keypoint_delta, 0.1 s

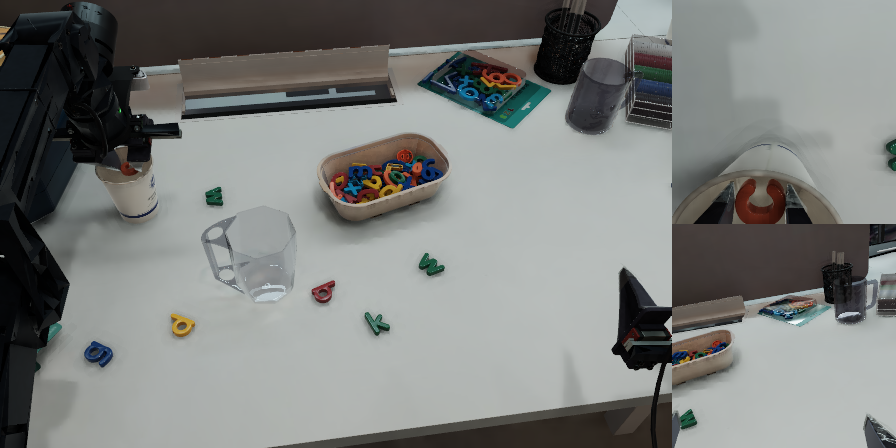R 313 459 338, -13 7 99, 98 19 11, 88. L -276 547 598, -1 94 33, 100 0 3, 22. Camera 622, 0 74 67, 100 0 0

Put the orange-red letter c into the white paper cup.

R500500500 L500507501488502494514502495
